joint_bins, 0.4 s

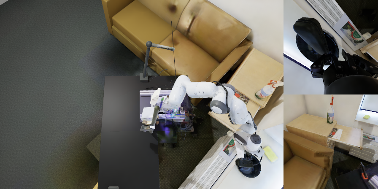R joints -26 42 -12 -104 15 165 -45, 572 -447 105, 24 -22 -95, 8 98 -21, 40. Camera -291 -560 1757, 0 37 -93, 100 -1 0

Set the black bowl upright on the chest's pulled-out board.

128 128 128 128 128 128 128 118
